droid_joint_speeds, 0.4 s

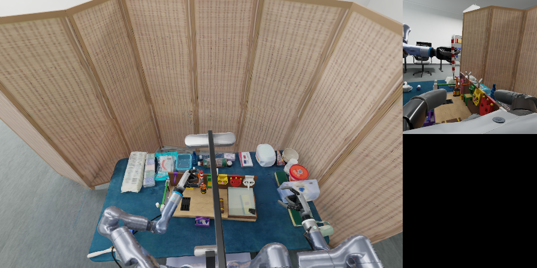R joints -1 -47 7 -106 -91 79 72, 313 -377 334, 45 88 14, 88 -47 8, 62, tips -15 88 131, -23 143 135, -28 81 85, -45 82 78, -63 85 73. L joints -51 -73 -24 -122 43 69 -15, 423 9 357, 5 -100 7, 99 6 10, 12, tips -6 95 113, 14 113 144, 16 84 79, 34 90 74, 51 88 66. Camera -105 22 1252, 69 -2 -73, -5 -100 -2

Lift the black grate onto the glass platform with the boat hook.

[0.00, 0.00, 0.00, 0.00, 0.00, 0.00, 0.00, 0.35, 0.000, 0.000, 0.000, 0.000, 0.000, 0.000, 0.000, 0.000, 0.000, 0.000, 0.000, 0.000, 0.000, 0.000, 0.000, 0.02, 0.06, -0.03, -0.03, -0.08, 0.03, 0.01, 1.00, 0.000, 0.000, 0.000, 0.000, 0.000, 0.000, 0.000, 0.000, 0.000, 0.000, 0.000, 0.000, 0.000, 0.000, 0.000]
